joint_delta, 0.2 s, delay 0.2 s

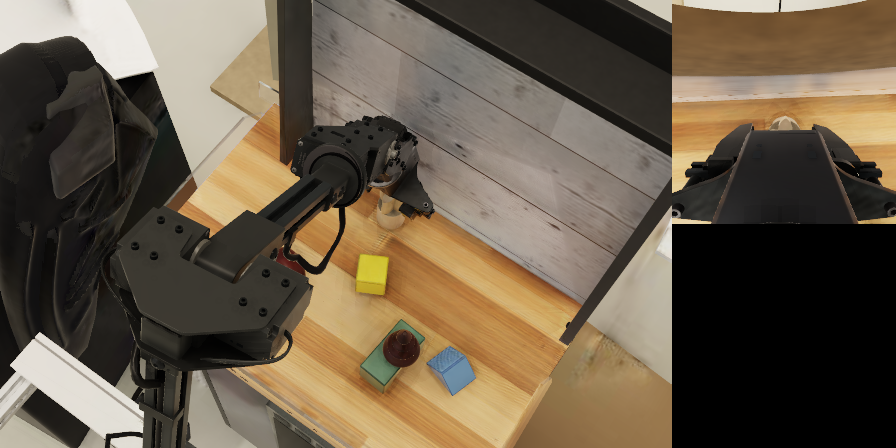R joints 7 21 16 -3 36 12, 377 42 54, 27 -2 -96, -5 -100 0, 44. Camera 14 -150 853, 35 25 -90, 58 -82 0

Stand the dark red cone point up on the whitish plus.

R495475497505536490501
